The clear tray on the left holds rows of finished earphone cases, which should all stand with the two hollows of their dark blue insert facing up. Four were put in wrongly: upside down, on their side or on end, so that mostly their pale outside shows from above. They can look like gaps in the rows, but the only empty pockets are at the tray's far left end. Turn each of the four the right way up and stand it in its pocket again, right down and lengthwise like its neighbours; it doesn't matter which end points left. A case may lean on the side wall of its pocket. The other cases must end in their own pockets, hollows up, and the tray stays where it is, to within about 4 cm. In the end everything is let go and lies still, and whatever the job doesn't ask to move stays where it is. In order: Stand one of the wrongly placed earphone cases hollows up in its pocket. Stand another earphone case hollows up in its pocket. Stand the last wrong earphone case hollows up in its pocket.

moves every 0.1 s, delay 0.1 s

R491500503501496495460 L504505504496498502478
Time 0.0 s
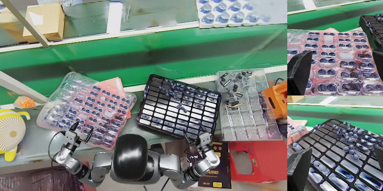C572 R561729284462526589592503538080e547738219 L427734286539527588592495460080e440741220

R482500506503492490460 L507511508492495503478
R464499512506483478474 L515521515485492507488
R450499517508476469493e502496494 L519529520480489509500
R437499520512470463500e509494496 L524534523476490512500
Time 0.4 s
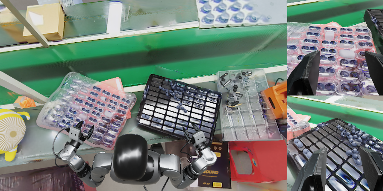C572 R554729287456529585586488549041e547738219 L430738290532538587594494467059e439740221

R430499521515466461500 L525537523474492512500e457482528
R428499523518464462500 L533541520472500509500
R428500522518464462500 L533542518472504508500
R429502521520463464500 L529544514470509510500
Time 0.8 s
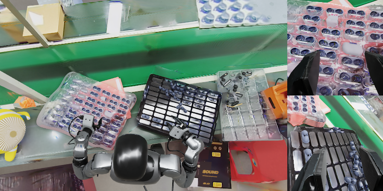C572 R530729294440539570545445570040e552737224 L437748301516564575597503476059e427736233

R430503520522462467500 L530543512469512508500
R430504519523461469500 L524535510475510506500
R432506519522461470500 L516528506480508505500
R436508518522462472500 L508517500489505503500e495486515
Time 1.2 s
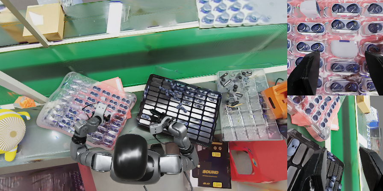C572 R505728301429547552486418555040e559734247 L446760307516585550593504463059e421730252

R440509517521464474500 L502507500495502501500e492486504
R455509513516472480500
R467507510512479486500 L503497503
R484505506507489493500 L501496503
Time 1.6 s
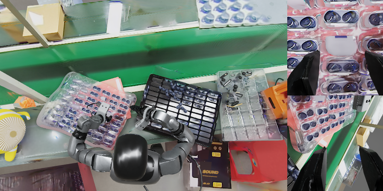C572 R486730306426557534446418519040e555728269 L447764306516589542592503460059e419726255

R493499504504496497500 L500495504e496493500
R498496502 L500496503e496493500
R499494503 L501497502
R498493503 L502499501
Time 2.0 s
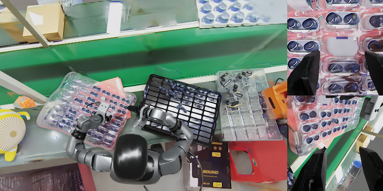C572 R483732307427560531441421514040e553726272 L446764307516589543592503460059e419725255

R498492503503499501500
R499494502
R500496502 L499499501
R500497502
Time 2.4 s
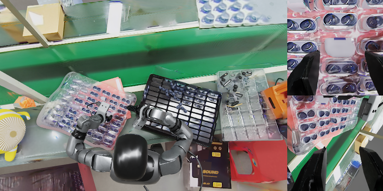C572 R483731307426560532441420512040e553726273 L447763307517589543592502460059e419725255

R500498501
hold
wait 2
L501507501
L502514503500501498500
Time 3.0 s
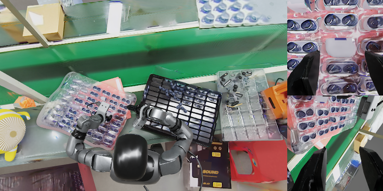C572 R483730307426559532441420511040e553726273 L447763307517589543592502460059e419725255

L500521504
L498526503e498501494
L499522502e498499495
L499518500
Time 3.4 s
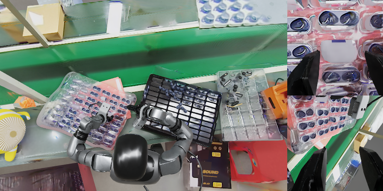C572 R483730307426559532441420511040e553726273 L448770307519588543591500459059e419726254

L499510500
L498506500
L499503500500499500484
L499502500500499500484
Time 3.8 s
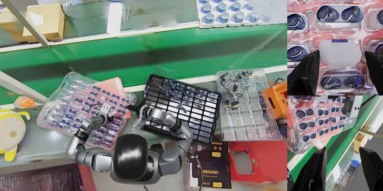C572 R483730307426559532441420511040e553726273 L448773308519588543591500459056e419726253

L499501500500500500490
L499501500500500500491
L499501500500500500491
hold
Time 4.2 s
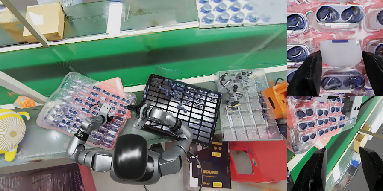C572 R483730307426559532441420511040e553726273 L448773308519588543591500459052e419726253

hold
hold
R501508493501499507530 L499492500
R502517485502499513530 L499483500
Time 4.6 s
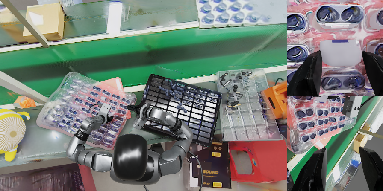C572 R483730307425558532442419511046e553727271 L448773308519588543591500459052e419726253

R504523480503498516518 L505466498501501497490
R502520479504496517500 L512452498503503492490
R501511486504497511500 L531449493510510478490e489484484
R500505493502498504500 L547450489516515466490e492497469
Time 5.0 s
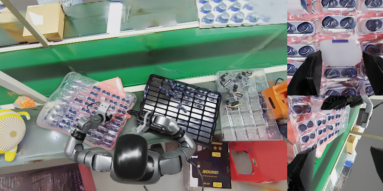C572 R484738301415542531458410509070e557733260 L449763307524586545591496459052e418724253

R499500498 L555452490521517460490
R499502497 L552449498524515460490
R500502497 L539459499520512470490
R500502497 L528470497515510478490
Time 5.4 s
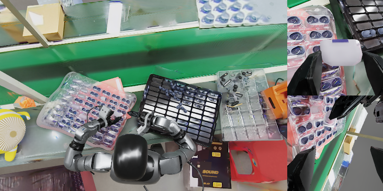C572 R484738301414540532460409507070e557733258 L467749303566555552574467441052e418726242

R500502497 L515483498508506489490
R500502498 L508492498504503495490
R500501498 L505497497
R499501499 L504498497
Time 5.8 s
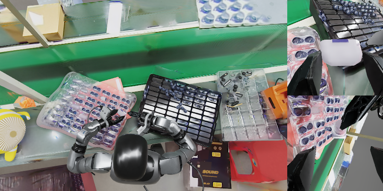C572 R484738300414540531460409507070e557733258 L471744304575540553566464434052e420730239

L504499497
L503499497
L503499498
L502499498
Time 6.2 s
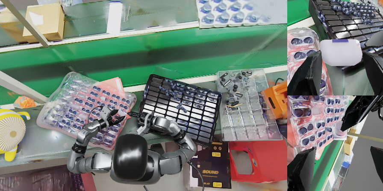C572 R484738300414540531460409507070e557733258 L472744303575539553566464434052e420730239

hold
hold
hold
hold
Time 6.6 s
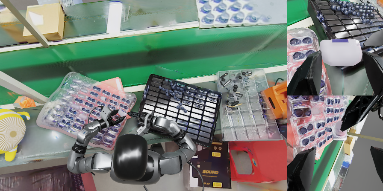C572 R484738300414540531460409508070e557734258 L472744303575539552565464433052e420730239

R495503502500500500470
R489506503500500500470
R483510506500499499482
R480513508
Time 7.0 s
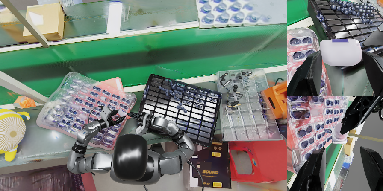C572 R481739300413540530461408508042e555735259 L472744303575539552565464433052e420730239

R483512508
R488510506
R494505504501500499470
R497502502502500499470
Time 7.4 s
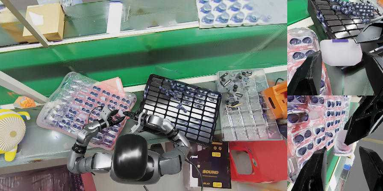C572 R476743302414541529460409509034e551736261 L472744303575539552565464433052e420730239

R499500501502500500483
R499500501501500499487
R500500501501500499487 L500500501500501500515
R500500501501500499487 L500500500500501500515
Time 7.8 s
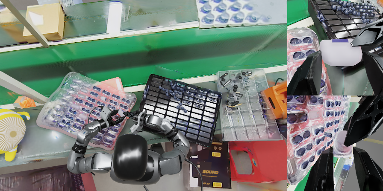C572 R475743302413540530460409508024e550736262 L472744303575540553565464433054e420730239

L494497496500500500511
L487494492
R499499499506497496490 L482490489502507506500
R499499498512494493490 L482485489505515511500
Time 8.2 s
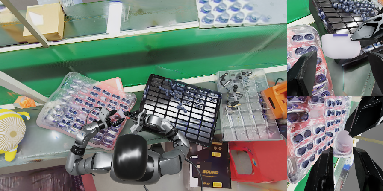C572 R475743303414541530459409507024e550736262 L469743301575541551565465433066e418727237

R497499496525486484490 L487488495509523519500
R496500495535480478490 L491493500511528523500
R496501494542474473490 L495496503512531525500
R497503493545471470490 L495500502511531526500
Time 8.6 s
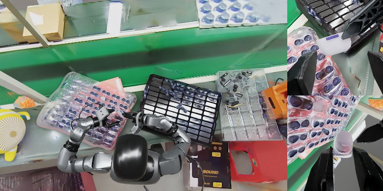C572 R474743302417548530445422471024e551732268 L466738299578554533546486413066e414716243

R497503493546468469490 L494500502511531527500
R497504494545466469490 L493501502510532527500
R499505495541466470490 L493503501509530526500
R500505497537468472490 L492506501507527525500
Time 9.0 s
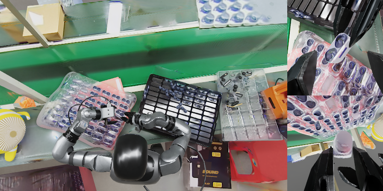C572 R472742299424559527451474417024e549722278 L466735300567574513507511401066e413705253

R502505499527476478490 L491508500505519520500
R503505501520483484490 L492506502503513515500
R502502502510492492490 L493503503502506509500
R501500504505497497490 L496500505502502504500
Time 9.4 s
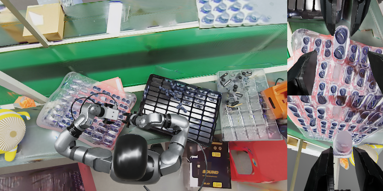C572 R472744298431568525477512403024e545714284 L465736299551586502479515403066e415704260

R501499505 L497500504
R500498506 L498498505
R500497506 L498498505
R500497506 L498498505
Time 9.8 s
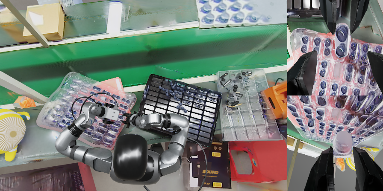C572 R472744297432569524480514403024e545713285 L464737299549587501477514404066e415704261

R500497505 L499498504
R500497504 L500498502
R500497503 L500498502
R500498502
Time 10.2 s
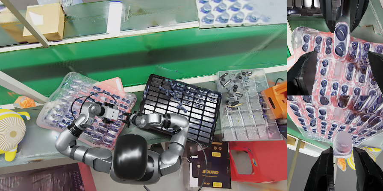C572 R472744298432568526479515403024e545713285 L464736300549587502477515404066e415704261

hold
hold
hold
hold
L504509500499501499474
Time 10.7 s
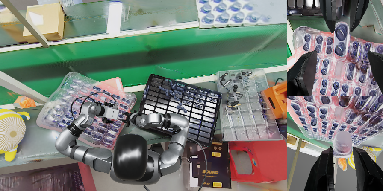C572 R472744299432568526478515404024e545713285 L464736300549587503478515404066e415704261

L508518500498502499474
L510523500498501500485
L509523500
L504515499499500501469
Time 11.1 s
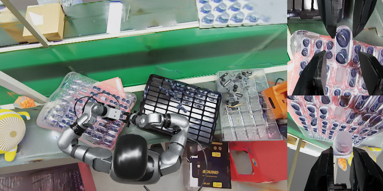C572 R472743299432568526479515404024e545713285 L467741301550587501477515404041e416707263

Re503492502 L502508498499500501469
Re503490502 L500504499499500501482
R498500497 L499503498499500501488
R498501496499500501517 L498504498499500501488e499495499
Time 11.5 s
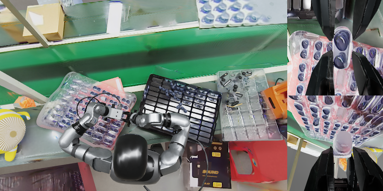C572 R473743300432568527478517404023e546711285 L468743301550587501477515404023e416709264

R498500497500500501517 L499502498499500500488
R507494495500499500512 L496494498
R517489494 L494486498
R520482491 L479491506500503507490
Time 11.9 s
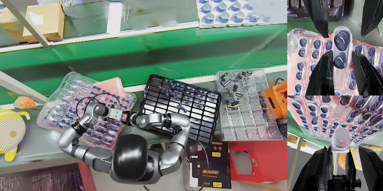C572 R473742298431568527478516404039e547710285 L467743300549587501477514404023e416707263

R519479490 L468500513500506513490
R513486494 L457519521500509522490
R506494497 L452534525499510528490
R501499500 L459544521500508525490
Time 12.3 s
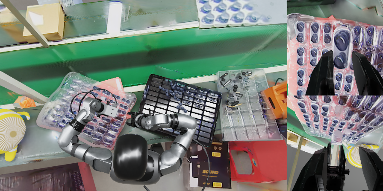C572 R479737296431568526479516404039e552706283 L457745305535594497467509406023e417706265

R502500502 L466548515500506519490e507506511
R502500502 L480540507500504510490e504503505
R502500502 L491531504500502505490
R502500501 L498517501
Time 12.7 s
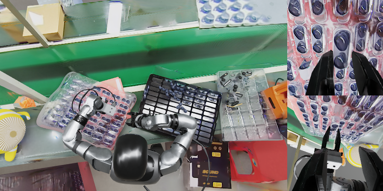C572 R479736295431568526479516403039e553706283 L447760310515599494461500408023e420709269

R502500501 L499507501
hold
hold
hold
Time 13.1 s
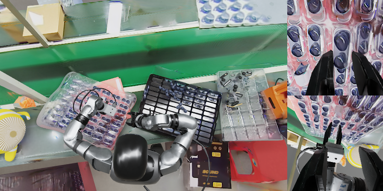C572 R479736296431568526479516404039e553706283 L447763310514599493461499408023e420710269

hold
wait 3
L499506499500500501490
L499513498499500502490
L499520497
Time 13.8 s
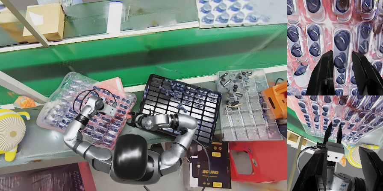C572 R479736296431568526479516404039e553706283 L446764310513599494460499408023e420711269

L500524498
L499520499
L500516500
L500509499500500501514
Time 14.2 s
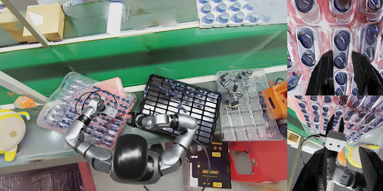C572 R479736296431568526479516404039e553706283 L446771309512599493460498408023e421713270

L500504499499501500507
L500502498
L501501498
L502501499
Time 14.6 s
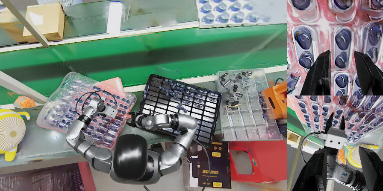C572 R479736296431568526479516404039e553706283 L446772309512599493460498408030e421714270

L502501499
hold
hold
hold
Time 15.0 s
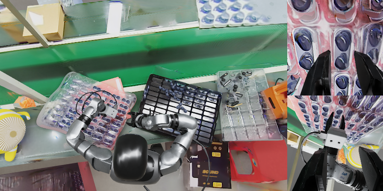C572 R479736296431568526479516404039e553706283 L446772309512599493460498409030e421714270

L500493499
L500485500
L500470502501500501500
L501459505502499501500
L495467524506498509500
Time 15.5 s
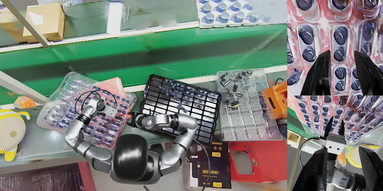C572 R479736296431568526479516404039e553706283 L445766309510599493459497409030e422712271

L490480542509498516500
L483494552511497521500
L477501549510495523500
L481502537507496518500e524493521
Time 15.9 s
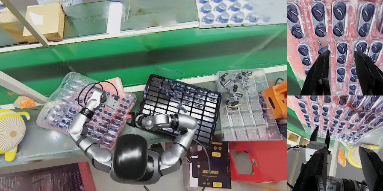C572 R479736296431568526479516404039e553706283 L444759323494600503460500408030e427709278

L482500529506497514500e518491515
L487500515503498508500
L494502505501499504500
L498499503
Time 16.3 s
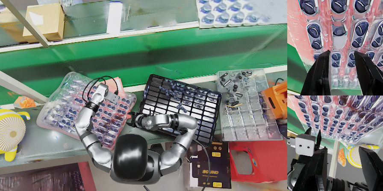C572 R479736296431568526479516404039e553706283 L440760331479598507462498407030e433708283

L499498503
L499497503
L500497503
L499497503
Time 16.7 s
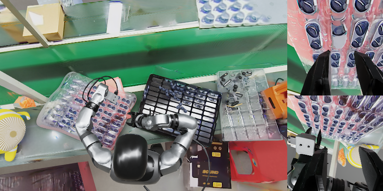C572 R479736296431568527479516404039e553706283 L439760331479597507462498407030e433708283

L499498502
hold
hold
hold
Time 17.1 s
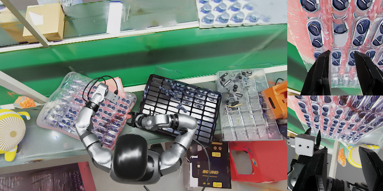C572 R479736296431568527479516404039e553706283 L439759332478597508462499407030e433708284

L500508500501500499500
L500516501501499498500
L500525500
L500529499499499498500
L499525499
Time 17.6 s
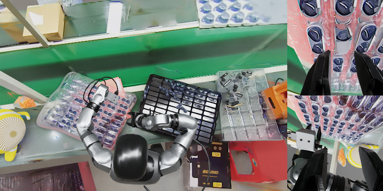C572 R479736296431568527479516404039e553706283 L440765332480598509463501407030e434710284

L499519499
L499511499
L499507498
L500504497499500500480
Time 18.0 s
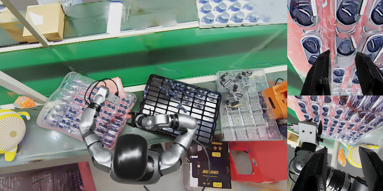C572 R479736296431568527479516404039e553706283 L439770333481598509463501407030e436713284

L500504497499500500480
L500503497499500500488
L500503497499500500488
L500503497499500500488
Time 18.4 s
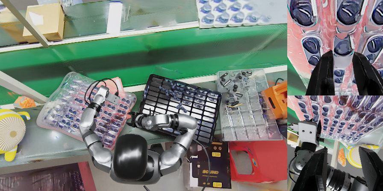C572 R479736296431568527479516404039e553706283 L439770333481598509464502407023e436713284

L500503497
L500503497
L500503498
L500503498
